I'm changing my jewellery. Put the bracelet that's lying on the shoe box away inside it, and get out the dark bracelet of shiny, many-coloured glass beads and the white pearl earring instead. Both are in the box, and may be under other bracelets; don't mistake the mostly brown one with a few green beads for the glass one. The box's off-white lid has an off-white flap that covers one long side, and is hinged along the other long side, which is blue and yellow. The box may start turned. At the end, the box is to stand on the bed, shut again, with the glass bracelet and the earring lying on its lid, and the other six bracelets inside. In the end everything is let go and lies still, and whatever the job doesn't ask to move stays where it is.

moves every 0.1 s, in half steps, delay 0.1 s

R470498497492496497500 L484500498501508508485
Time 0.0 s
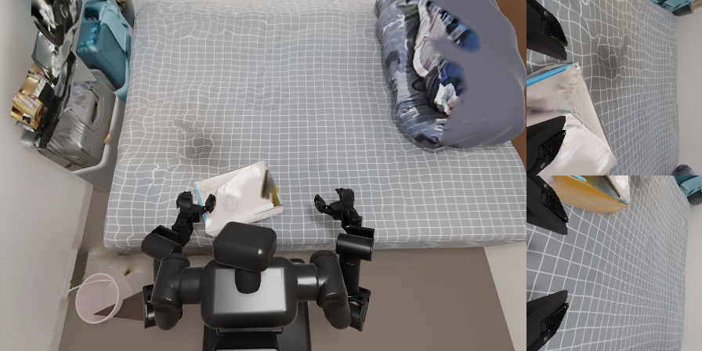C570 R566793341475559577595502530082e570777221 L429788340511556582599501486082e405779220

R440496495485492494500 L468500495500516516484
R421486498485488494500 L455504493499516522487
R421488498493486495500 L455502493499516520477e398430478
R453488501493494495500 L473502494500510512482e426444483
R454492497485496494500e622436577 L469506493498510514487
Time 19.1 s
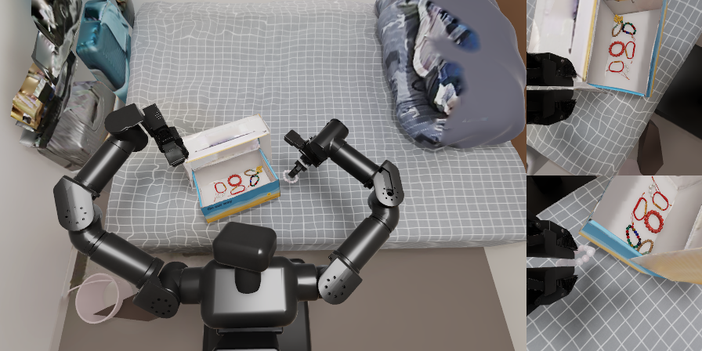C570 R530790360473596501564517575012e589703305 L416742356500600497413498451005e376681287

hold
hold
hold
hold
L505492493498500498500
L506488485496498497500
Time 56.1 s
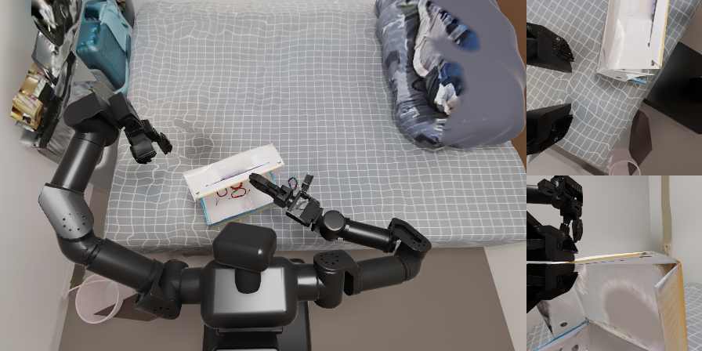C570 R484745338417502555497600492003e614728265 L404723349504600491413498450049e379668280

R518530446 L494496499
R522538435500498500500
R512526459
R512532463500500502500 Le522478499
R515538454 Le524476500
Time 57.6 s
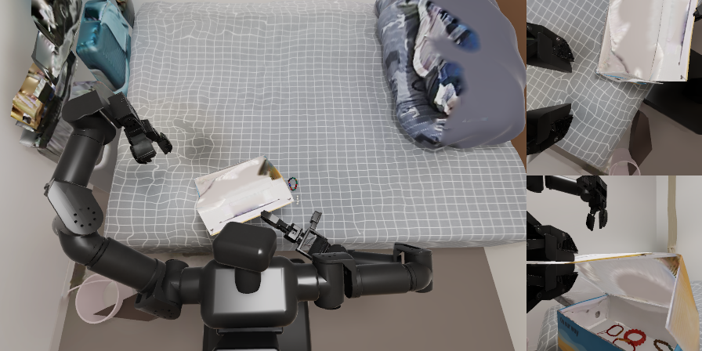C570 R495771308416496554495600500003e617726252 L403723349503600491414498450050e385662279

R507548481 Le508492501
R505556479502500500500 Le508492501
R508574473502500500500
R505548481e492532485
R504550484e491532482
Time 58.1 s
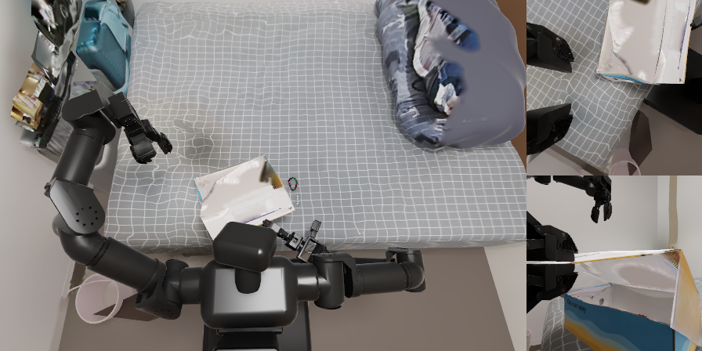C570 R497785303416495554494600501003e615734252 L403723349503600491414498450050e385662279

R504560484504500501500
R505572481
R503572482
R502562486502500500500
R502552488
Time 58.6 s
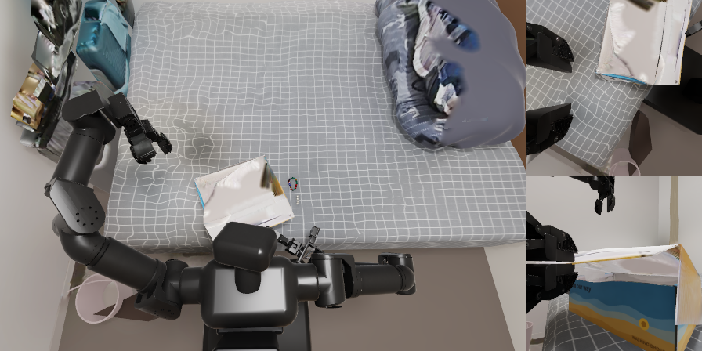C570 R498799299416493554494600504003e611744249 L403723349503600491414498450050e385662279

R501534492
R499528492
R499526492
R497526491
R497520491
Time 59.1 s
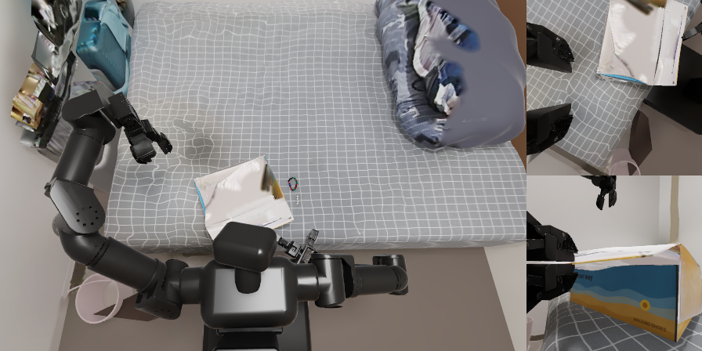C570 R498807298416492554494600505003e608749249 L403723349503600491414498450050e386662279

R497516491
R499514492
R499514492
R497514491
R497514491
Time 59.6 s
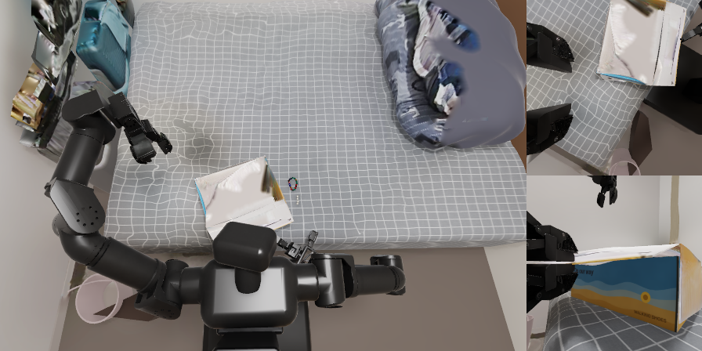C570 R498811297416492554494600505003e607751249 L403723349503600491414498450050e386662279

R497510493
R499504494
R499502494
R499502494
R499502496
R499502496
R499500496
hold
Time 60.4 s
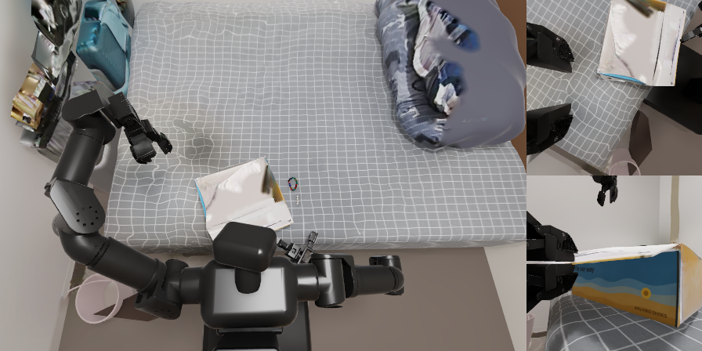C570 R498812296416493554494600504003e606753248 L403723349503600491414498450050e386662279

hold
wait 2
R498510500
R498522500
R500518500500500500516
R502508502500500500516
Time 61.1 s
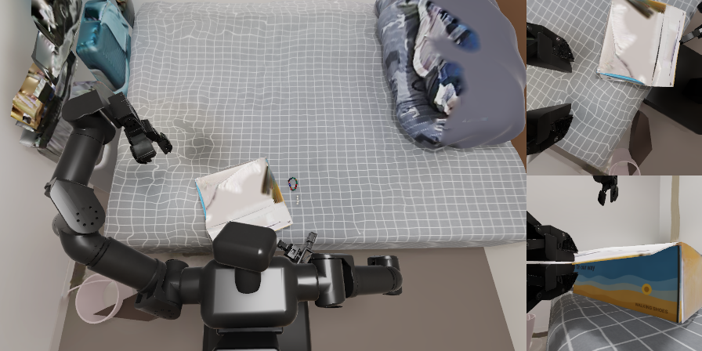C570 R497814295416492554493600504004e605754248 L403723349503600491414498450050e386662279

R503502505500500500513
R503500505500500498506
R503500507
R503500507
R501500504
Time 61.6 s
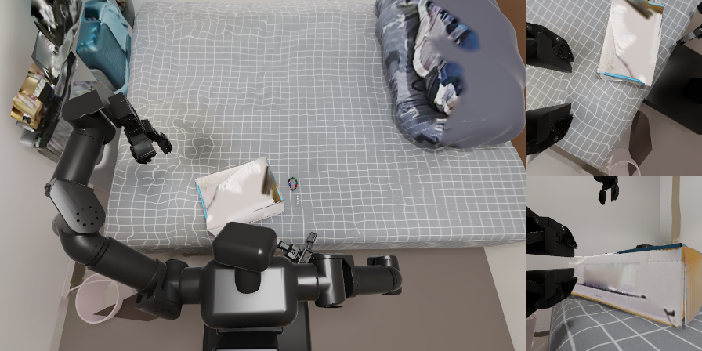C570 R497815295416492553493600504018e605754248 L403723349503600491414498450050e386662279

R501502504
R524506489501500496500
R544512474500498490500
R511520492497496477500
R465522517497494469500
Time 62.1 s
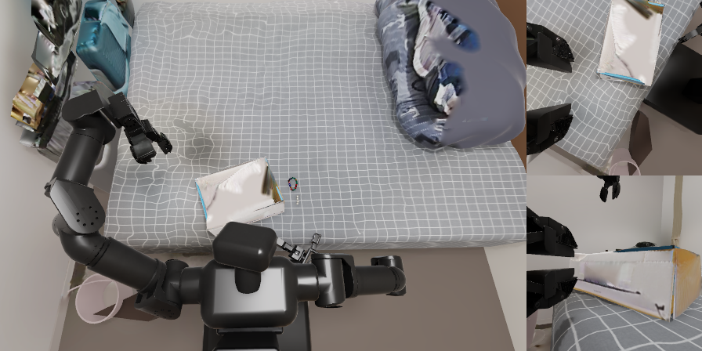C570 R502817293415498553500600504018e607751248 L403723349503600491414498450050e386662279

R444510536499492469500
R445510540499492469500
R443510540499492469500
R442510538499492469500
R464500523501496482500
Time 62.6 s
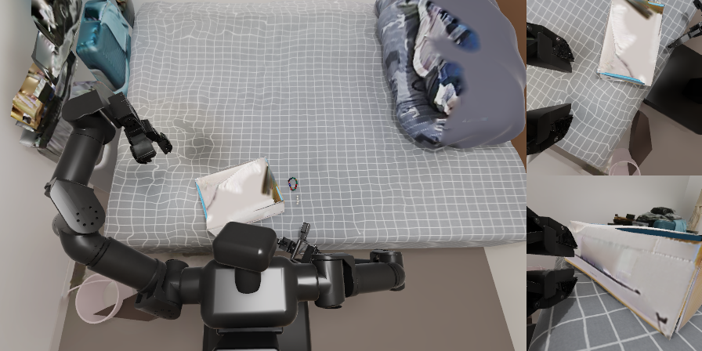C570 R490824301416527546531595501018e607751253 L403723349503600491414498450050e386662279

R470498524500496486500e491514507
R470512524497496479500e487516508
R467504529499496482500
R479500515500496490500
R487500516501498492500
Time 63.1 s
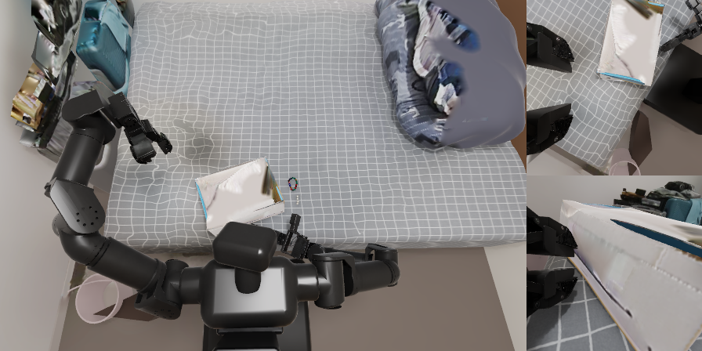C570 R483826307420542543547588501018e604754256 L403723349503600491414498450050e386662279

R489506517500498490500
R487502518501496492500
R489500517501498494500
R494502513499498494500
R492502511499498494500
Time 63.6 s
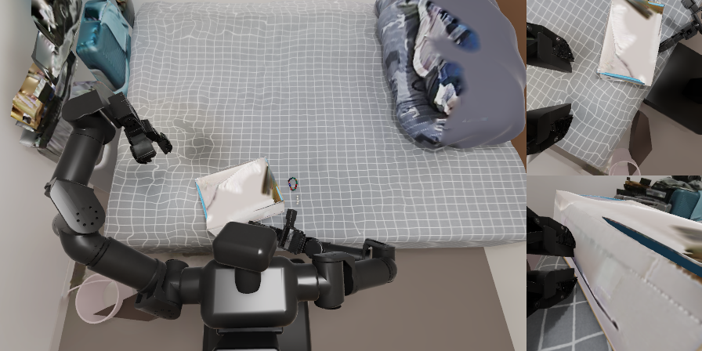C570 R481828311423548541553584502018e602756259 L403723349503600491414498450050e386662279

R492502513501498494500
R492502511501498494500
R495502509
R495498505
hold
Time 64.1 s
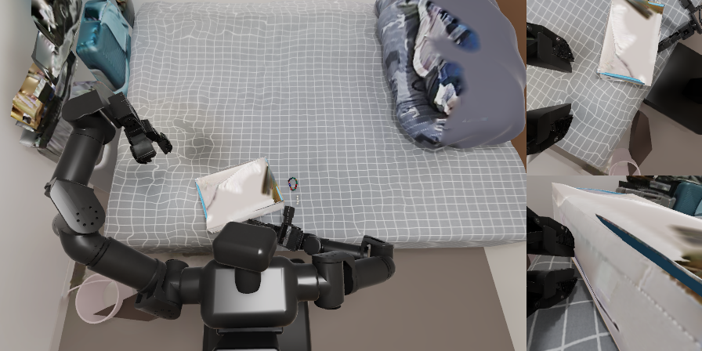C570 R480829313425552540557582502018e602756261 L403723349503600491414498450050e386662279

hold
hold
R532470491498496484500
R567442482497494469500
R585424497499492465500
R584426505497490465500
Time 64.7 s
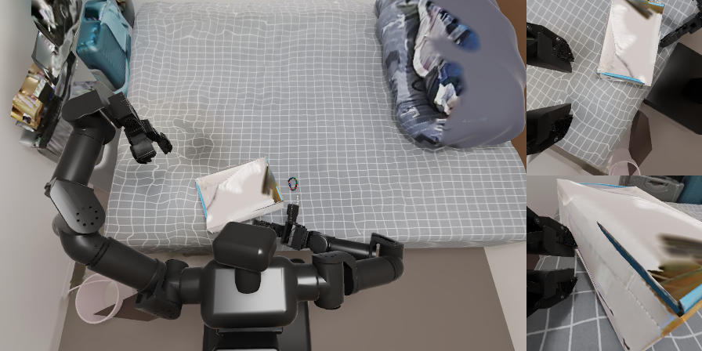C570 R490823311433564537569572502018e607747261 L403723349503600491414498450050e386662279

R576442520501492470500
R564456528502494474500
R563468526500494476500
R539478520502496486500
R540484526502496484500
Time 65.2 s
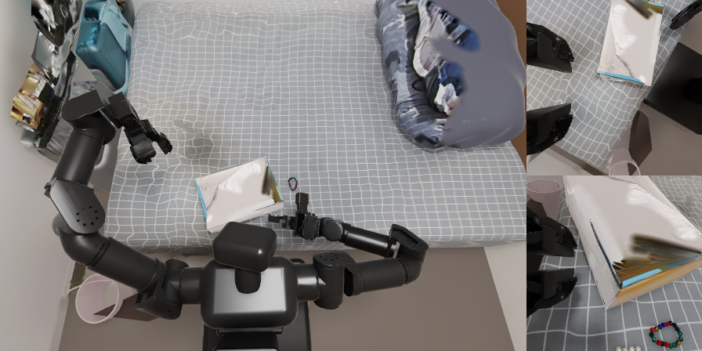C570 R508812315448579532585553505018e614730262 L403723349503600491414498450050e386662279

R553488526497494477500
R568482545500496474500
R542488531502498486500
R542496533502498486500
R553502534497496479500
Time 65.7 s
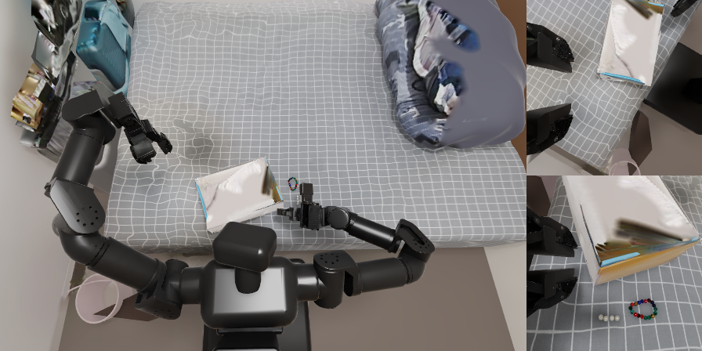C570 R520810321461587529592539508018e615726263 L403723349503600491414498450050e386662279

R563498550500496474500
R537498536500498484500e494514511
R531508533500498486500e489524517
R541522537497496481500
R548524544497496477500
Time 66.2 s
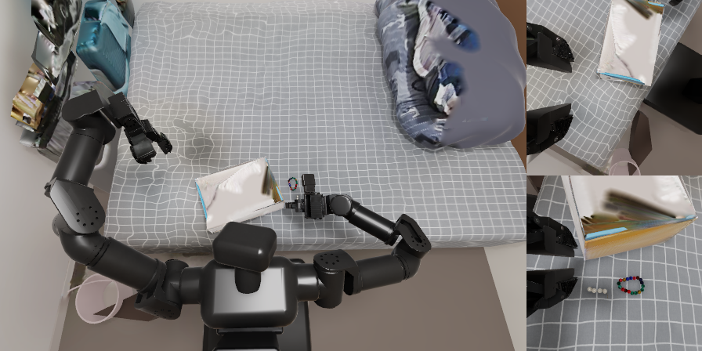C570 R531811329476593527597522511018e613729268 L403723349503600491414498450050e386662279

R533514533500498486500
R517522523500498488500
R512530516498498488500
R508530513498496490500
R512526512498498490500
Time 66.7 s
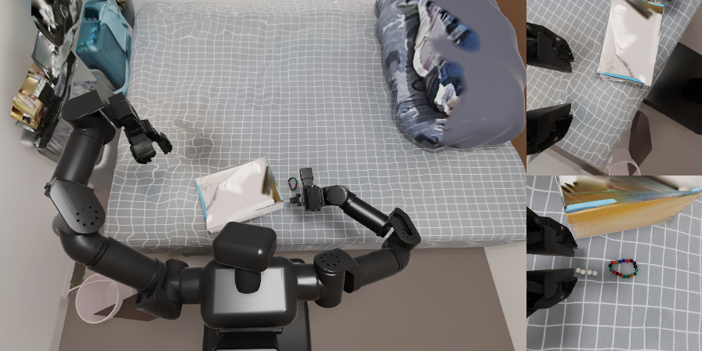C570 R538817336488596525599508514018e609734274 L403723349503600491414498450050e386662279

R507520509499498492500
R505516507
R505514505499500496500
R503512505499500496500
R501512504499498496500
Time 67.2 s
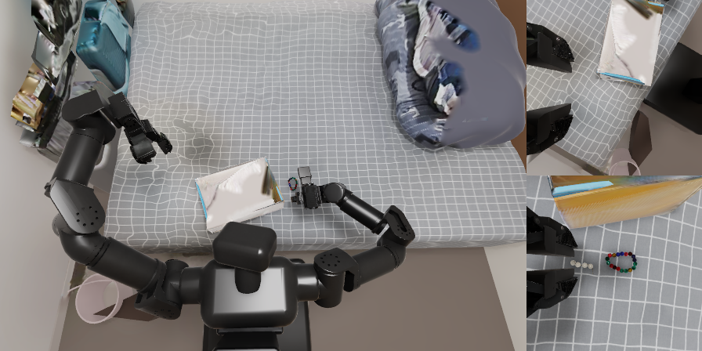C570 R540821339494597525599503515018e606737277 L403723349503600491414498450050e386662279

R505512505499498494500
R503512505
R502508500
hold
hold
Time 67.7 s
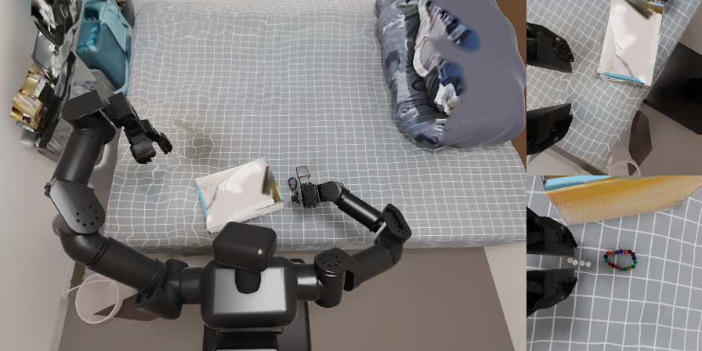C570 R540823340496597524599500516018e605739279 L403723349503600491414498450050e386662279

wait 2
R499530504
R498560512
R497556504
R500538502
R499528506
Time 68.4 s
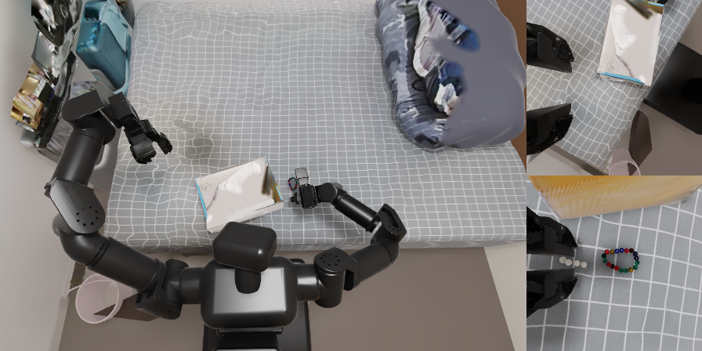C570 R540832342496597524599500516018e603742280 L403723349503600491414498450050e386662279

R497524504
R498520502
R500512502500502500482
R498506500500500500482
R498502498500500500488
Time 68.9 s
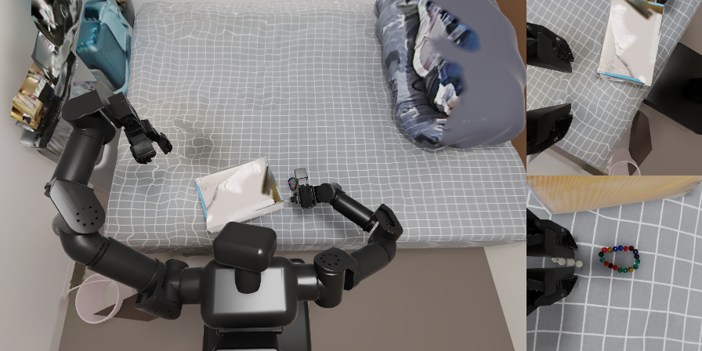C570 R540836343496597525599500515011e601744281 L403723349503600491414498450050e386662279

R498502498498500500492
R498502498498500500492
R500502498500500500492
R501466494
R502432490
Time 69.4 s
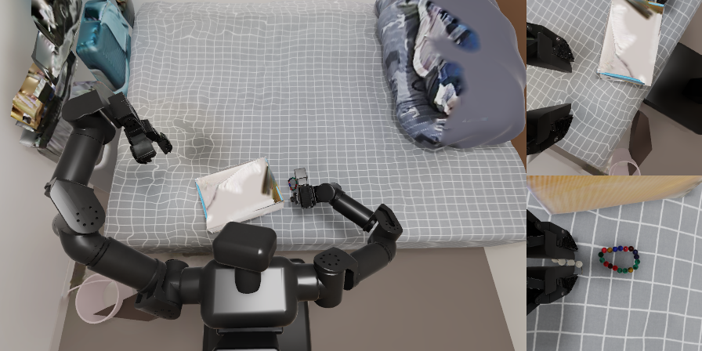C570 R540835342496597524599500515010e602743280 L403723349503600491414498450050e386662279

R502408498
R502406500
R502444502e509488495
R501478508e500502498
hold
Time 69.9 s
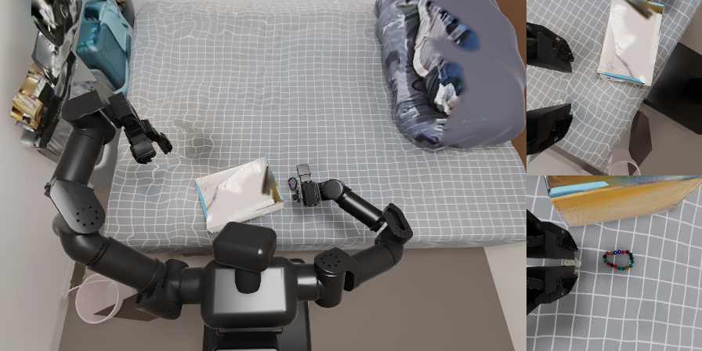C570 R540819340496597524599500515010e605738279 L403723349503600491414498450050e386662279

hold
hold
hold
hold
hold
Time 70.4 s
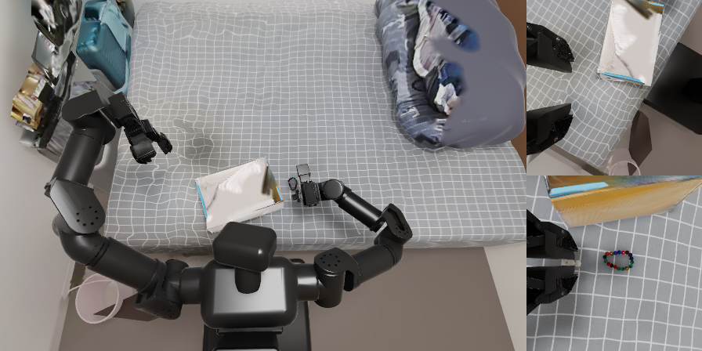C570 R540819340496597524599500515010e605738279 L403723349503600491414498450050e386662279

hold
hold
hold
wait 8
R490460500500496500492
R482420501500494500492
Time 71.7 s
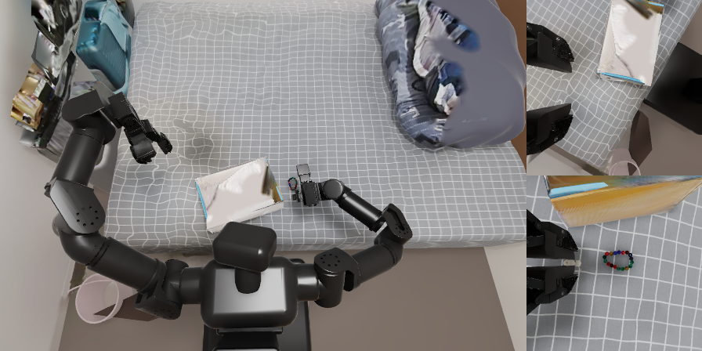C570 R540818340496597523599500516010e605738280 L403723349503600491414498450050e386662279

R456404511504492501492
R440414511502492500492
R426440507502492502492
R432460508
R439472501500496500492e473482544
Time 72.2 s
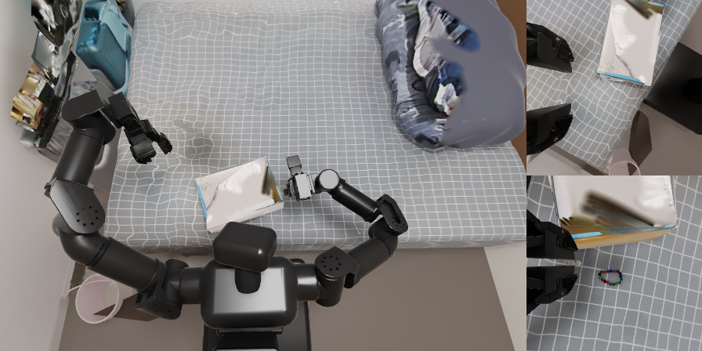C570 R527799341495597524598500521010e600736288 L403723349503600491414498450050e386662279

R437478502500494500492e468476548
R434480508502494498492
R433486504
R435492504500496500492
R432498506500494500492e455480546
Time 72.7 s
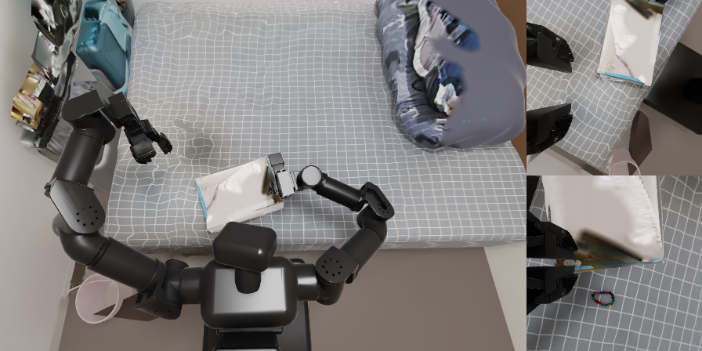C570 R511794342494597524597500525010e590735299 L403723349503600491414498450050e386662279

R433498504e457470546
R436500508500496498492
R432508508500494498492
R436510508
R440518511500496500492e450476533
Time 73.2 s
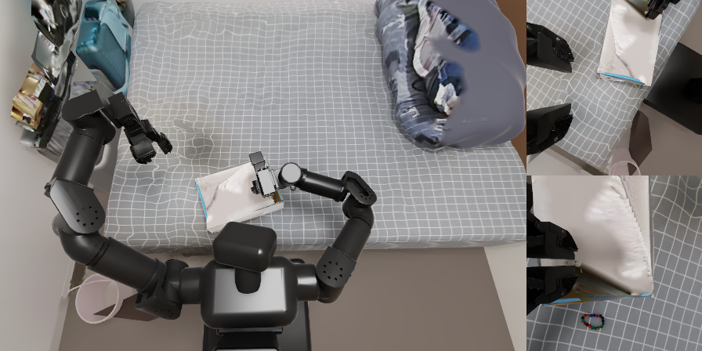C570 R493795343493597523595500530010e577733309 L403723349503600491414498450050e386662279

R441526517e448470533
R450526521502496498492
R471526518
R492528515e484482510
R502526514e493476509
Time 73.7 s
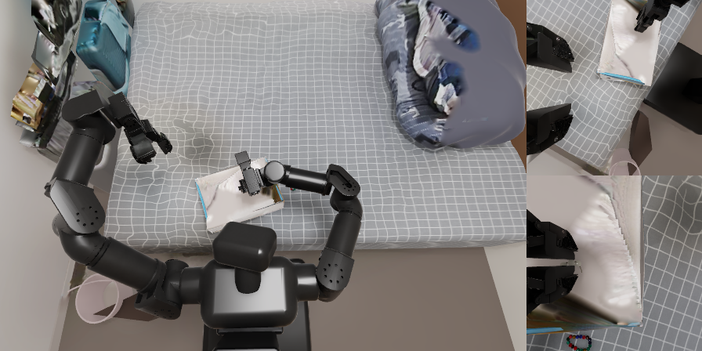C570 R480800346491597523594501533010e566730315 L403723349503600491414498450050e386662279

R502518512
R501510508500500498514
R500506500498500500510
R500504498498500500507
hold
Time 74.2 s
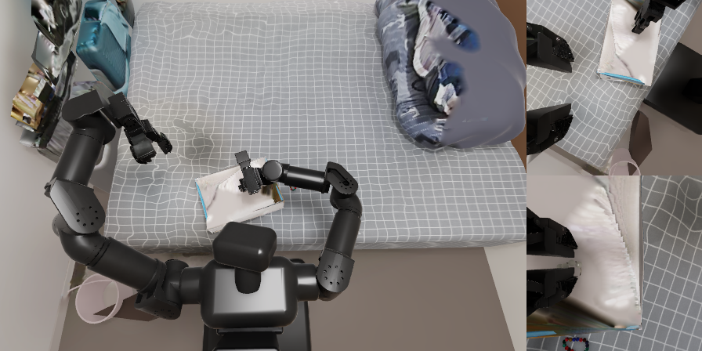C570 R480803348492597523595500532017e565727316 L403723349503600491414498450050e386662279

hold
hold
hold
R503470496
R503440492
R502452502e507462505
